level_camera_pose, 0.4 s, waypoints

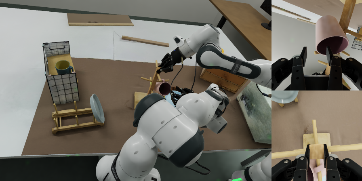R 255 656 769, -52 85 2, 5 1 100, 26. L 372 752 719, -47 26 85, -82 23 -52, 45. Camera 966, 14 74 66, 98 -18 0
R564664442448585502505501600026 L593688430453526585418523448045

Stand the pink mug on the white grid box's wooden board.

R566671443452588500504502600000 L590690436454526585418524448044
